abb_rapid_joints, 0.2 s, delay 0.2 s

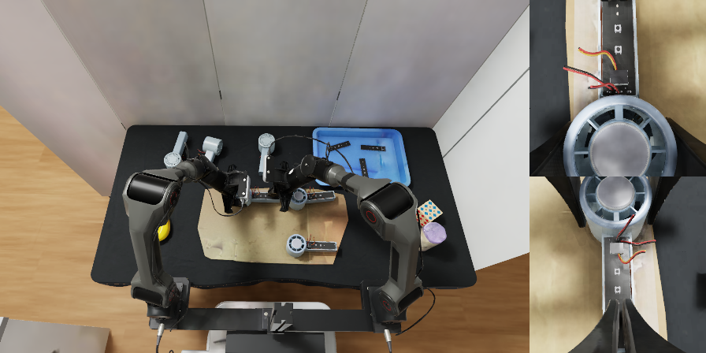R joints 33 119 -74 40 37 -87, 321 15 64, 3 51 -86, 100 -1 2, 0. L joints -15 117 -60 -50 40 117, 323 109 32, 0 -51 -86, -100 2 -1, 59. Camera -110 30 1013, 46 1 -89, 2 -100 0
T_ROB_R: MoveAbsJ [33.3,118.6,-73.7,40.5,37.0,-86.6], vmax, fine, tool0;
T_ROB_R: g_MoveTo 0.0;
T_ROB_L: MoveAbsJ [-14.8,117.2,-59.8,-50.3,40.2,117.4], vmax, fine, tool0;
T_ROB_L: g_MoveTo 59.0;

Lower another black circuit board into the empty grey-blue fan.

T_ROB_R: MoveAbsJ [33.4,119.2,-73.1,40.9,36.1,-87.0], vmax, fine, tool0;
T_ROB_L: MoveAbsJ [-15.2,117.4,-60.0,-49.7,40.1,117.2], vmax, fine, tool0;
T_ROB_L: g_MoveTo 17.8;
